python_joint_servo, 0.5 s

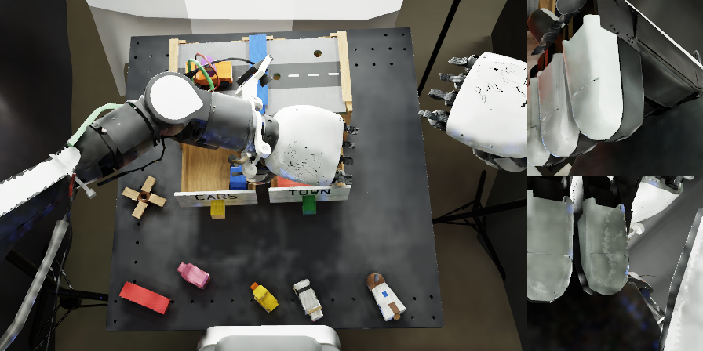R joints 15 -31 55 -129 47 31, 412 -217 209, -12 31 -94, -51 -84 -21, 28, tips 39 99 68, 41 45 73, 22 74 4, 36 74 -10, 49 73 -28. L joints 10 -80 80 115 -47 -13, 418 -25 88, -10 0 -100, 1 -100 0, 64, tips 23 -115 86, 21 -26 88, 23 -73 23, 39 -70 12, 57 -68 2. Camera 129 -10 839, 35 4 -94, 0 -100 -5
right.servo_j([0.253, -0.541, 0.965, -2.259, 0.819, 0.548])
right.gripper.move(0.028)
right.move_thumb(0.039, 0.099, 0.068)
right.move_index(0.041, 0.045, 0.073)
right.move_middle(0.022, 0.074, 0.004)
right.move_ring(0.036, 0.074, -0.010)
right.move_little(0.049, 0.073, -0.028)
left.servo_j([0.180, -1.393, 1.395, 2.009, -0.825, -0.230])
left.gripper.move(0.064)
left.move_thumb(0.023, -0.115, 0.086)
left.move_index(0.021, -0.026, 0.088)
left.move_middle(0.023, -0.073, 0.023)
left.move_ring(0.039, -0.070, 0.012)
left.move_little(0.057, -0.068, 0.002)

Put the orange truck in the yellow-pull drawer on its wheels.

right.gripper.move(0.035)
right.move_thumb(0.039, 0.098, 0.068)
left.servo_j([0.118, -1.360, 1.355, 2.050, -0.820, -0.304])
left.gripper.move(0.071)
left.move_thumb(0.023, -0.116, 0.086)
